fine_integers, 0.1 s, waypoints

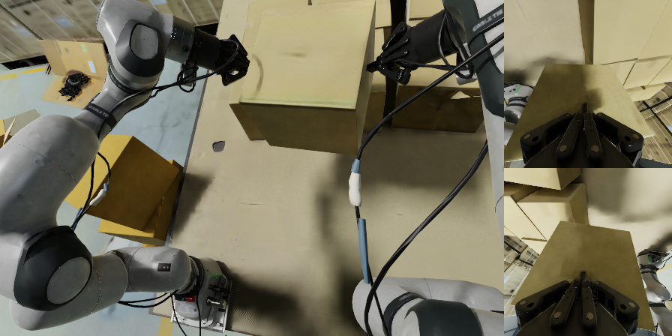R 473 -231 488, 20 73 -65, -98 8 -20, 0. L 504 46 491, 16 -62 -77, 98 -2 21, 0. Camera -1 -205 1038, 37 35 -86, 13 -94 -32
47334,-23107,48765,-16602,16479,5301,21,50416,4572,49125,18425,16788,-4283,12

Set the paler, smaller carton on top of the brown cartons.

53552,-17162,49765,-16680,16091,5351,3,54233,6131,49125,19130,16430,-4714,1
